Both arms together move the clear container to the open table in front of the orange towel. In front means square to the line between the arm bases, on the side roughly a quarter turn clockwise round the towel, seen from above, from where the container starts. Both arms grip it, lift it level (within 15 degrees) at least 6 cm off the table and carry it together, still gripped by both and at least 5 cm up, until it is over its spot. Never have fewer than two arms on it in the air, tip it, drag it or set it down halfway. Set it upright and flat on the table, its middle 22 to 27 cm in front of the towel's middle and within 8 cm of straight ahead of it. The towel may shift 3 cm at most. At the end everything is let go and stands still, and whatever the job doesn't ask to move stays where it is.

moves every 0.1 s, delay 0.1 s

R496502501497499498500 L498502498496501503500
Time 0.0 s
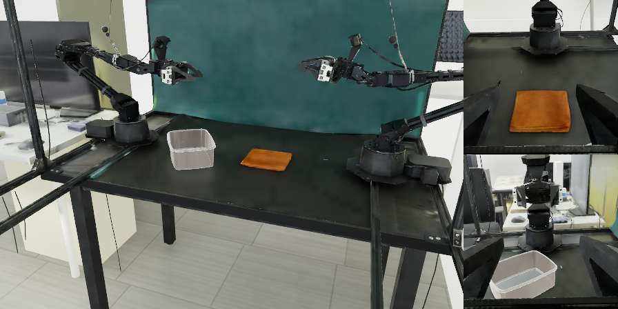C523 R555547542407483534534501594062 L473563569595504470470500405063

R492505502495499496500 L497503496492501506500
R486508503492499493500 L494505493487502509500
R482506503490498492500 L492505491484503511500
R480506503488498492500 L491505490483503513500
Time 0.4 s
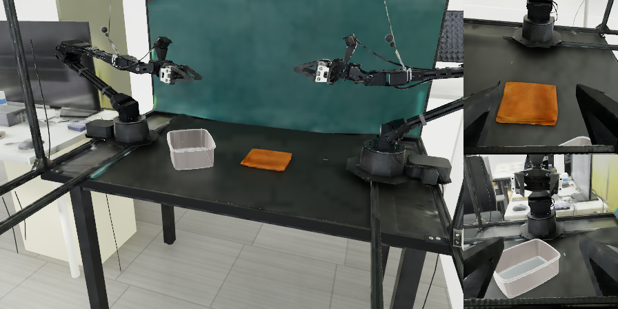C523 R552551543406492534534507594062 L472565568594509468470487406063

R479506502488498491500 L491505490483503513500
R478506502489498491500 L491504489483502513500
R478506501489498491500 L491502489483502513500
R478506502488499491500 L491501489484501514500
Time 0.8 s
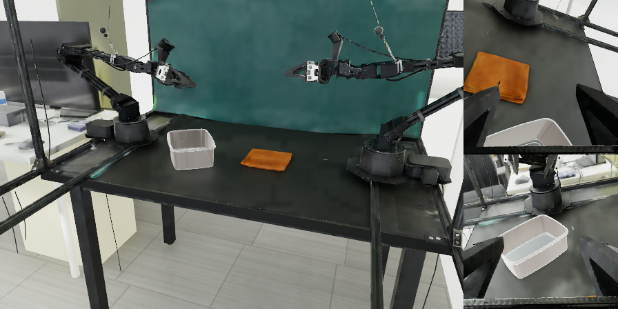C523 R545555545406509533534516592062 L468569564591519463472462412063

R477506502488499492500 L491501489484501514500
R477506502488500492500 L491500489485500514500
R476506502488500492500 L491500489485500515500
R476506502489500491500 L491501489487499515500
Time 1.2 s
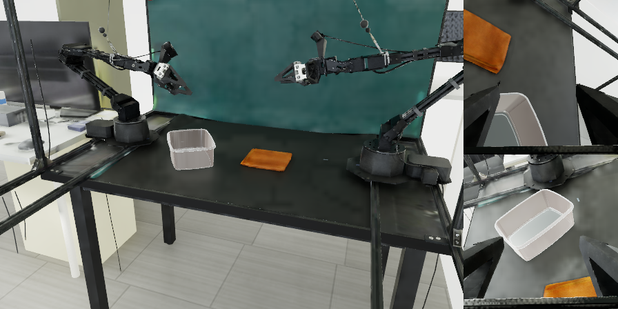C523 R537562547409528531538527588062 L464573561586530458485437424063

R476506501489501491500 L491501489488498515500
R476506502489502492500 L492500489489498514500
R476506501490501492500 L492501489491499514500
R476506502491501491500 L492503489491498515500
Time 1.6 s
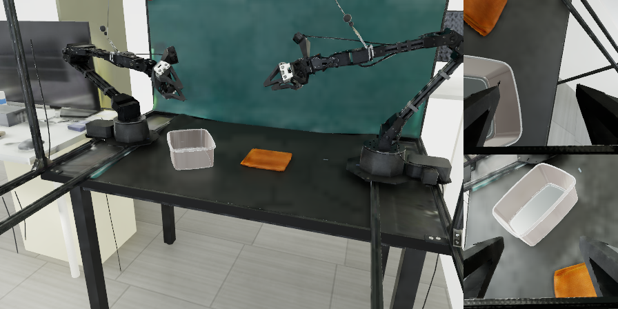C523 R529567548415544528545535582062 L461576557580541455502424435063

R475506502491502492500 L492504490491496517500
R475506502491503492500 L492504489492496517500
R475507501491503492500 L493505489493495517500
R475506502491503492500 L493505490494494518500
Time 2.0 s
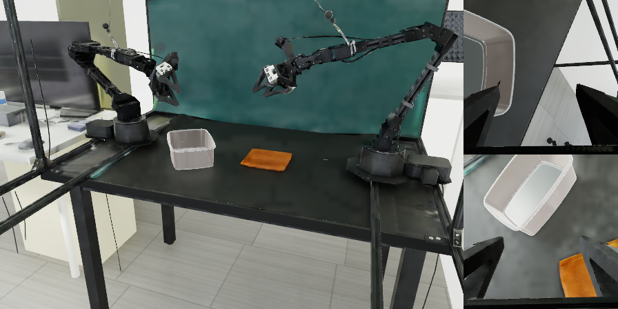C523 R521573550423558525554540575062 L457580554572553454526419447063

R475506502492503493500 L493505490495494518500
R476506502492504493500 L493506491496493518500
R476505501492504493500 L493506490496492517500
R476506502492504493500 L493507490497491517500
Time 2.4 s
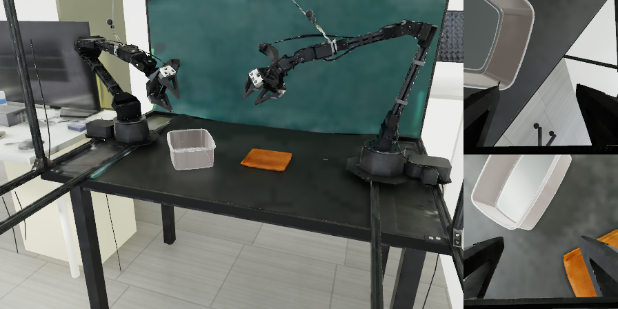C523 R514580551432570521563541566062 L454584551561567457551425457063

R475506502493504493500 L494507491498491517500
R476505502493505494500 L494508492500490517500
R476505501494505494500 L494508492501488516500
R477505501494505494500 L494508492503488515500
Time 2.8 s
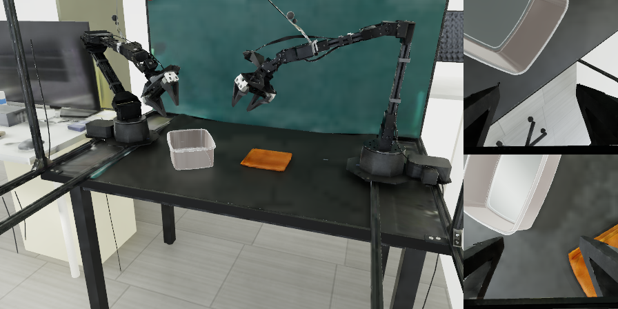C523 R507586553441579518571540558062 L451589550551577463570437466063

R477504501495505494500 L495508492503487514500
R478504502495506495500 L496509493505486514500
R479504501495506495500 L496509494506486513500
R479503501496505495500 L496508495507485512500
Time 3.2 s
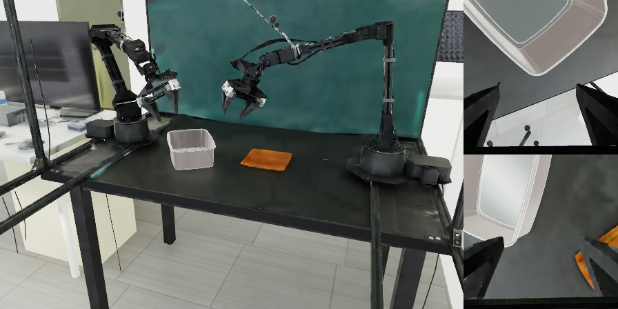C523 R500593554452586516580536548062 L449594548540588475586454478063

R479502501496505495500 L496509495507485511500
R480502501496506496500 L498509495508484509500
R482502501497506496500 L498509495509484508500
R482501501497506496500 L498509497510484507500
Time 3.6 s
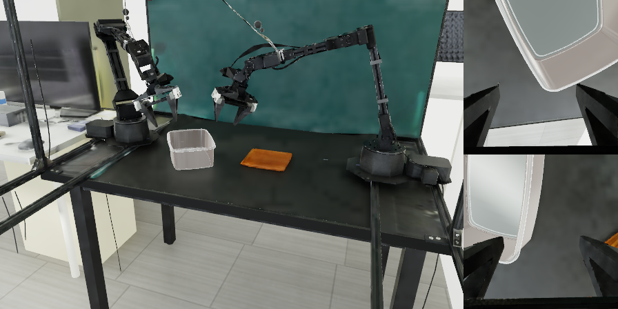C523 R495600556462592513587531538062 L447599546530595491595469494063

R483499500498506497500 L499508497510484506500
R487493499499503499500 L500504498507489504500
R489491499500502500500 L500503498506491502500
R489491499500503500500 L501502499506491501500
